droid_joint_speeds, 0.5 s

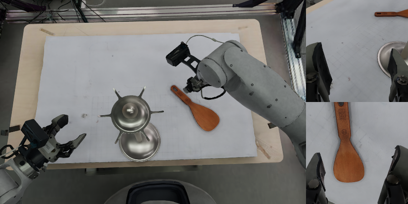R joints -21 -62 19 -84 -24 12 87, 498 -90 123, 19 13 -97, 65 -76 2, 61. L joints 123 -67 -116 -117 50 -57 -15, 348 272 192, 68 -71 -16, -72 -70 1, 70. Camera 192 54 906, 30 -1 -95, -3 -100 0

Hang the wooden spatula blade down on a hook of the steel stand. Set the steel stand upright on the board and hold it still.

[0.31, -0.71, -0.54, 1.06, 0.50, -0.36, 0.00, 0.53, 0.17, 0.06, 0.36, 0.00, 0.71, 0.00, 0.77, 0.45]
